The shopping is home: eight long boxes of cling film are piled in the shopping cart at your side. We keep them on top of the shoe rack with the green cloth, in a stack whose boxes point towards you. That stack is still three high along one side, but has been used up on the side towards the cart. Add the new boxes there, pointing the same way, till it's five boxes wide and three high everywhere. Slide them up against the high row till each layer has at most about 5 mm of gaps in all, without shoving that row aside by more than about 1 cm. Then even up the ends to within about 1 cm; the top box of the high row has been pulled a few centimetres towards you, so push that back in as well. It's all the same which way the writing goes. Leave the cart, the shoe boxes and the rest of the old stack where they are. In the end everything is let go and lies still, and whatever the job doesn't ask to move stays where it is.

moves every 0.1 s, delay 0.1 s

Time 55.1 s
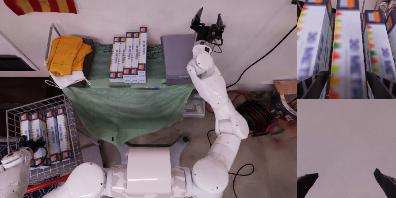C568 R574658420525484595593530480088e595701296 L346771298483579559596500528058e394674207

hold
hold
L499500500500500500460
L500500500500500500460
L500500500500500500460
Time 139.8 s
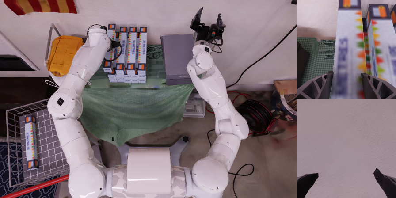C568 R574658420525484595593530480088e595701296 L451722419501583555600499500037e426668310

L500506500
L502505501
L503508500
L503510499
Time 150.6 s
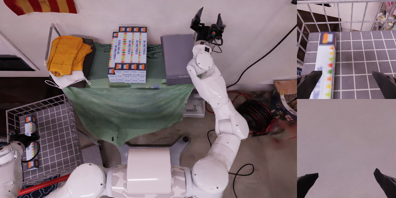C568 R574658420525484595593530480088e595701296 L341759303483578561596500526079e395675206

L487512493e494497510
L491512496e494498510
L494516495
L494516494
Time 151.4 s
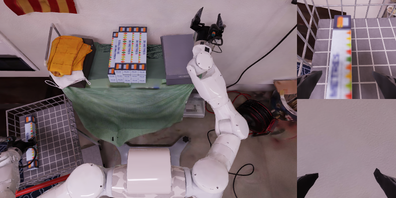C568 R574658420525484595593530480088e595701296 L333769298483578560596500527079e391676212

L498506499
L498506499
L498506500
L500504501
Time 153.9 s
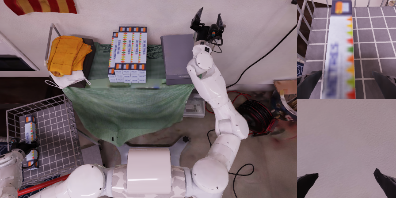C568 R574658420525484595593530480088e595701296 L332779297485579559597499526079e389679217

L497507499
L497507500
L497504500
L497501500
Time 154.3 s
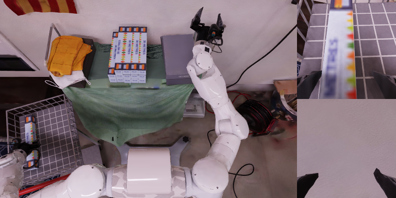C568 R574658420525484595593530480088e595701296 L333782297485579559597499526079e389680219

L496500500
L496500500
L498500500
hold
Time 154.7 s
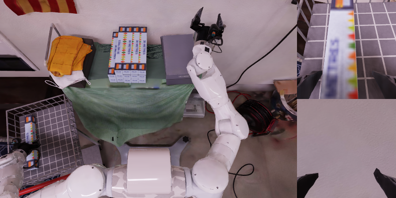C568 R574658420525484595593530480088e595701296 L332782297484579559596500526079e389680219

hold
hold
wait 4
L500500499500500500460
L500500499500500500460
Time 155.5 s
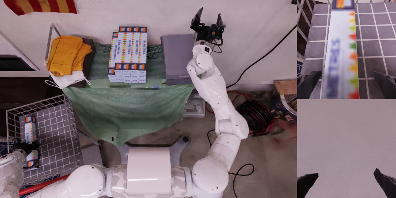C568 R574658420525484595593530480088e595701296 L332782297484579559596500527073e389680219

L500500499500500500460
L500500499500500499460
L500500499500500499462
L500500500500500500464
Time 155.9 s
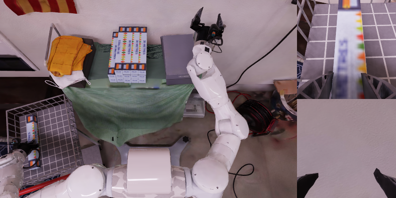C568 R574658420525484595593530480088e595701296 L332781297484579559596500527037e389680219

L500500500500500500465
L501500500500500500465
hold
hold
L500498500
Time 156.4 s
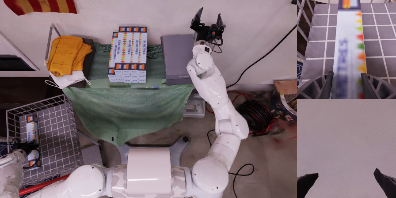C568 R574658420525484595593530480088e595701296 L332781297483579559596500527037e389680218

L500495500
L500471500
L500450499
L499439499
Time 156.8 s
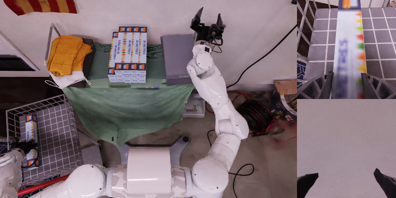C568 R574658420525484595593530480088e595701296 L332774298484579559596500527037e390678215

L500439497
L507439500501502500490
L513440502502503500490
L527449506504506500490
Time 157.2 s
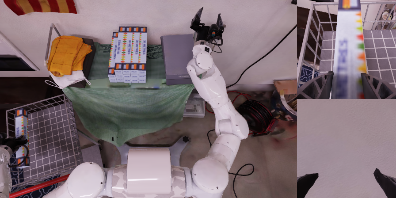C568 R574658420525484595593530480088e595701296 L334747298485578560597499525037e396671205

L539457510507508501490
L547463512507509501490
L548465512507509501490e518488480
L548465512508509501490e517489482
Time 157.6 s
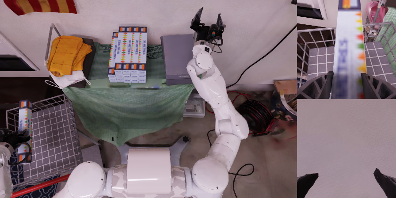C568 R574658420525484595593530480088e595701296 L352731304492572569599499513037e402667197

L547467510507509501490
L547466511507509501490
L549465513508510501490
L530478508505506500490
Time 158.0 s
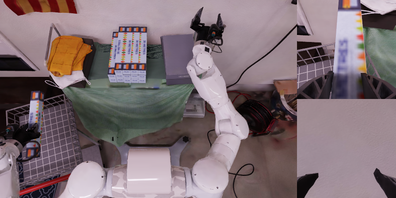C568 R574658420525484595593530480088e595701296 L371718309500565576600500500037e407665192

L509491502
L500498500
hold
hold
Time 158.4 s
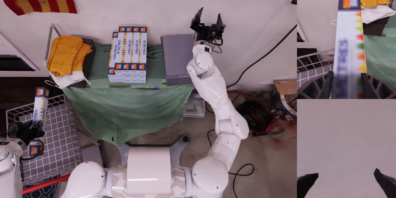C568 R574658420525484595593530480088e595701296 L374716310501563577600500498037e409666191

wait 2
L512497509
L524495518
L525495519
L525495519
L526495521
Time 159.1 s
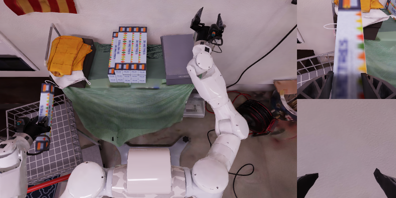C568 R574658420525484595593530480088e595701296 L381715315502564577600499499037e407667192

L531494523
L531495523
L531495524
L531494524
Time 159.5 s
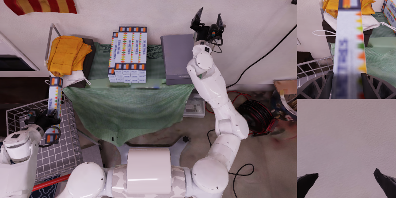C568 R574658420525484595593530480088e595701296 L393713324501564577600499500037e402669197

L531494523
L532494523
L532494523e483497526
L532495524e482496531
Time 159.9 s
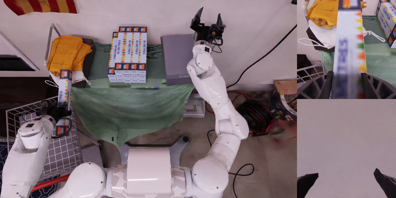C568 R574658420525484595593530480088e595701296 L405710334501563578600499500037e395671206

L531497524
L531497524
L529497526499502501490
L529498527
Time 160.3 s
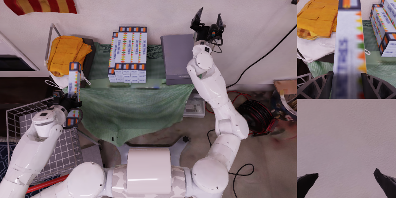C568 R574658420525484595593530480088e595701296 L414709342501564577600499499037e389670218

L528497528498502501490
L526497529
L525497531498501500490
L524499531497501500490
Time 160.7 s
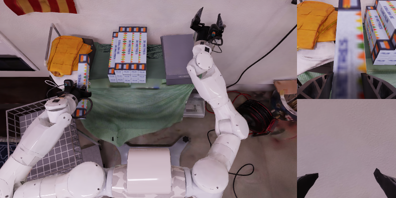C568 R574658420525484595593530480088e595701296 L425707354501566575600499499037e384673239

L523499532497502500490
L522498533496501500490
L520498533497500500490
L520496535497501500490
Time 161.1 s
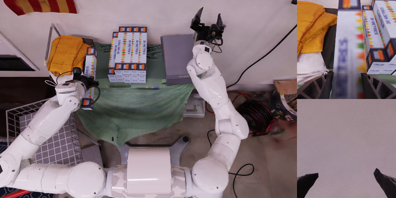C568 R574658420525484595593530480088e595701296 L432707367502570572600499498037e386675259

L517498535496501501490
L516498535496501501490
L515499534495500500490
L514499536495500500490
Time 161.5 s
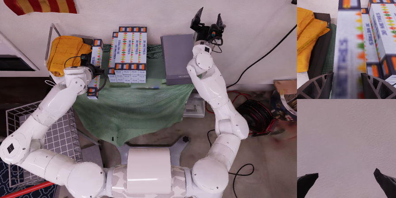C568 R574658420525484595593530480088e595701296 L437707380502575567600499498037e391675276

L513499536495500501490
L513500536495500501490
L514499536495500500490e527487534
L514500536495500500490e529484532
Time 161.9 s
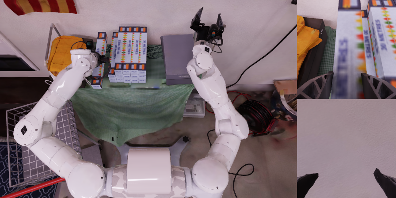C568 R574658420525484595593530480088e595701296 L441707394501580560600499499037e401674291

L513500536497501501490
L512504536497501501490
L513508534497500500490
L513512533e534490523
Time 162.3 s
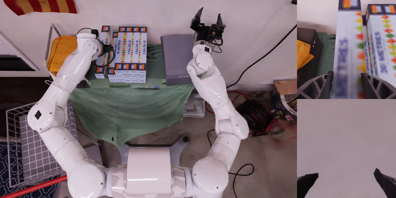C568 R574658420525484595593530480088e595701296 L445709408501582557600500499037e413670302

L512516532499501500490e534489520
L507514529
L505507518
L506513507
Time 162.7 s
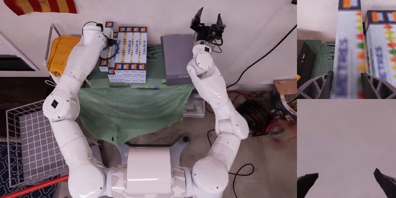C568 R574658420525484595593530480088e595701296 L448713419501583556600500498037e423668308

L503519502
L502522500e503498501
L502517500e504494501
L500509501
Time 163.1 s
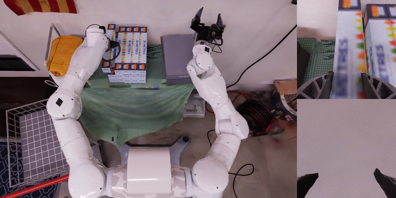C568 R574658420525484595593530480088e595701296 L448720420502583556600499498037e425669309

L502506502
L503508501
L501510500
L502511500e504496501
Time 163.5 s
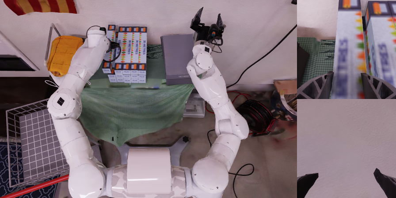C568 R574658420525484595593530480088e595701296 L448723420501583556600500498037e426668309

L502510500e505495501
L499503501
hold
hold
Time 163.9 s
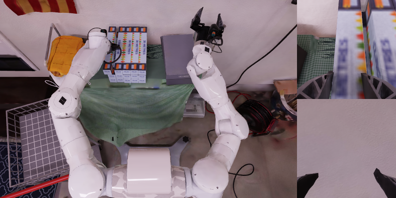C568 R574658420525484595593530480088e595701296 L449725420501583556600500498037e426667310

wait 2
L501500500499500500521
L501500500499500500521
L501500500500500500518
hold
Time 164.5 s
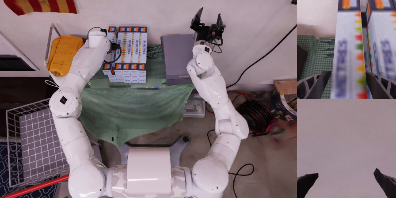C568 R574658420525484595593530480088e595701296 L449725421501583556600500498056e427667310

hold
hold
hold
L498497500500495493500
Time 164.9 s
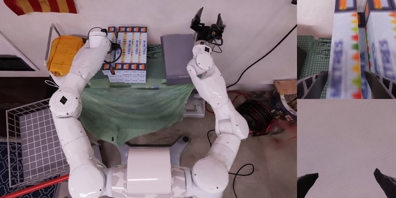C568 R574658420525484595593530480088e595701296 L449725420501583556600500498057e426667310

L498494501501491486500
L496496505500489484500
L496501506499489484500
L500502508499488485500
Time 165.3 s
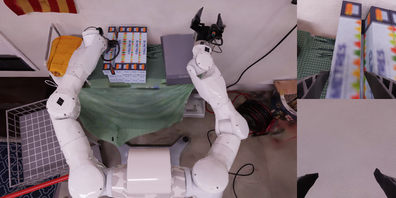C568 R574658420525484595593530480088e595701296 L449722422512581557597477511057e425668309

L505503508499489485500
L516504504499494491500
L524505500499498498500
L522504498
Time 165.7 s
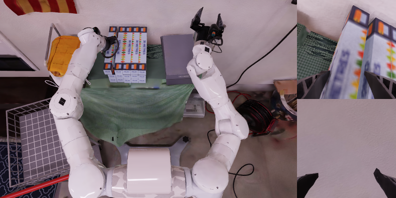C568 R574658420525484595593530480088e595701296 L453722425517579559591465522057e427670310

L512503498
L497491499499504505500
L489479499499507510500
L492463487501509513500e489471492
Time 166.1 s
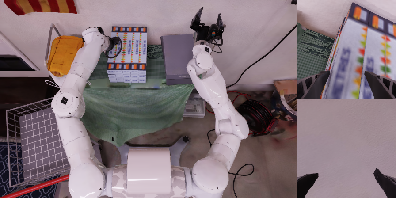C568 R574658420525484595593530480088e595701296 L453719424514581557594472517057e427667310

L498456472502510514500e474466483
L497471479501506510500
L496488494501501503500
L497501499
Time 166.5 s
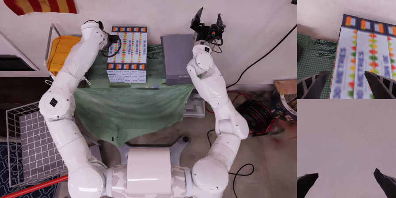C568 R574658420525484595593530480088e595701296 L453708417510582557598483508057e423660307

L498501499
L497501500
L498501500
L498501500
L498501500
L498501500
L498501500
L498501500
L498501500
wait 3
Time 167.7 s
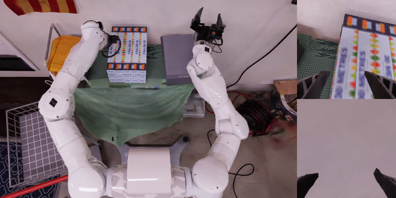C568 R574658420525484595593530480088e595701296 L453708417509582557598483508057e422659306

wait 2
L500485489501503504531
L500470478502506508531
L501453471503508510519
L499447468504508512500
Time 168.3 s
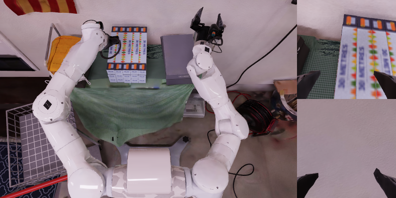C568 R574658420525484595593530480088e595701296 L453700409504582557600494502087e418655303

L500465481503504507500
L501486494
hold
hold
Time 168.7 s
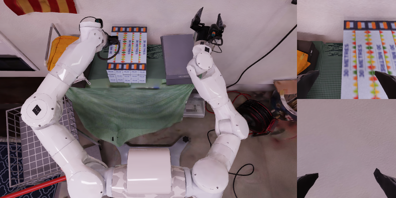C568 R574658420525484595593530480088e595701296 L453691405501581559600500498087e415651299

hold
hold
hold
hold
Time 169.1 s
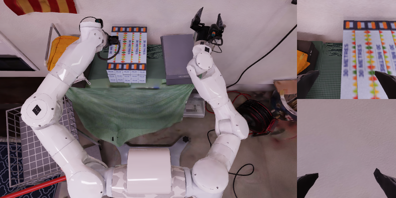C568 R574658420525484595593530480088e595701296 L453691405501581559600500498087e415651299

hold
hold
hold
hold
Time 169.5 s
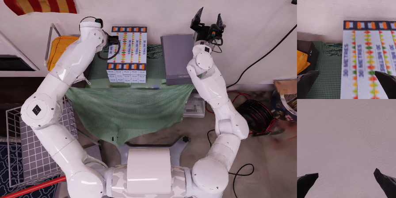C568 R574658420525484595593530480088e595701296 L453691405501581559600500498087e415651299

hold
hold
hold
hold
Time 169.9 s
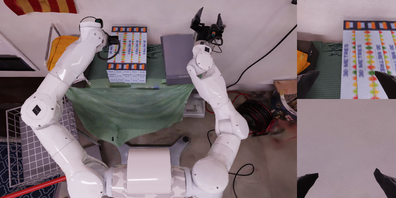C568 R574658420525484595593530480088e595701296 L453691405501581559600500498087e415651299

done
